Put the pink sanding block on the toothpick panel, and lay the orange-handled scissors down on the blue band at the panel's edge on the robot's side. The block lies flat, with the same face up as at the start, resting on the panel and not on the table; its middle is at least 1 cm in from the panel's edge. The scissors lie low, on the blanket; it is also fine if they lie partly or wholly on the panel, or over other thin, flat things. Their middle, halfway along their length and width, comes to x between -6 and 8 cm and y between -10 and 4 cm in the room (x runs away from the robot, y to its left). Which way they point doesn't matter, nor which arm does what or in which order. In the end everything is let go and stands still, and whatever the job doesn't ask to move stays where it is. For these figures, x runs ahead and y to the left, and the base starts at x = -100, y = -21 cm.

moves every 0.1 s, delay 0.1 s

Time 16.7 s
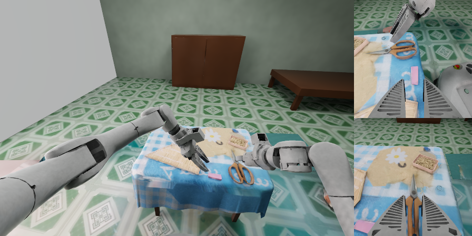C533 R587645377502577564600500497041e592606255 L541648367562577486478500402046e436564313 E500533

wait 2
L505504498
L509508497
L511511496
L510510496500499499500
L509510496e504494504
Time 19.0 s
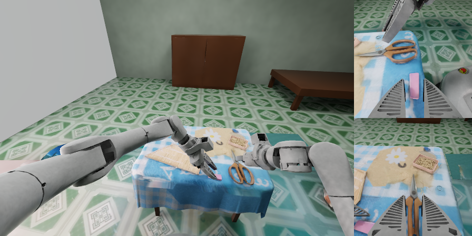C533 R587645377502577564600500497041e592606255 L552658363563576486479500402046e445562315 E500533

L502504499e503495502
L502504500e503495503
L500501504
L501501503
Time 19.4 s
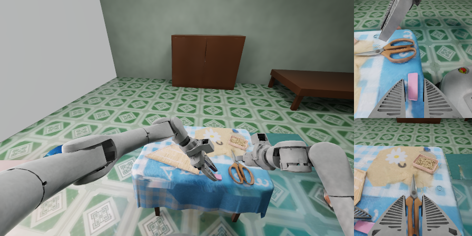C533 R587645377502577564600500497041e592606255 L552660363563576486479500402046e446561315 E500533

L502502501
L502503501
L501503500
L501504499
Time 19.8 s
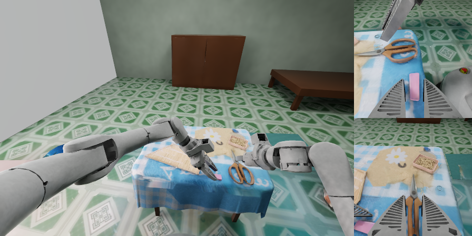C533 R587645377502577564600500497041e592606255 L552660363563576486479500402046e446561316 E500533

L501504499
L501503500
hold
hold
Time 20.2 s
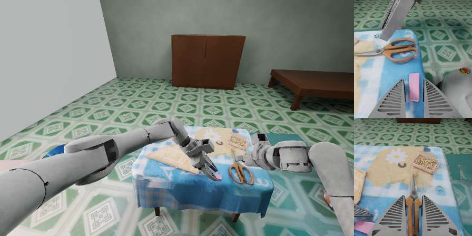C533 R587645377502577564600500497041e592606255 L553661363563576486479500402046e447562315 E500533

hold
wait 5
L500500500499499500460
L499500500499499500460
L499500500500500500471
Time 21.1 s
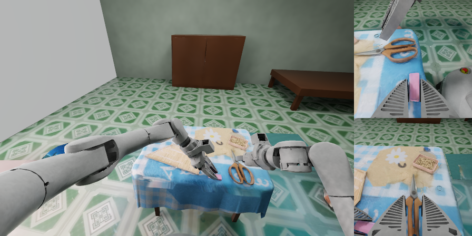C533 R587645377502577564600500497041e592606255 L553661363563576486479500402020e447562315 E500533

L500499500500500500481
L500499500500500500481
L500499500500500500481
L495491505
L489483509
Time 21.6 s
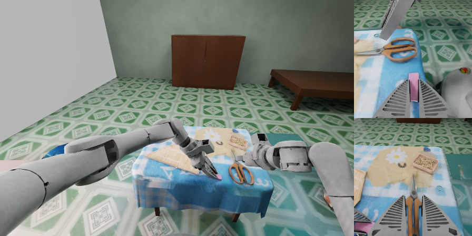C533 R587645377502577564600500497041e592606255 L552661363563576486479500402020e444561315 E500533

L478472519500493500490
L469466526500487500490
L468472526500486501490
L472479522500488501490
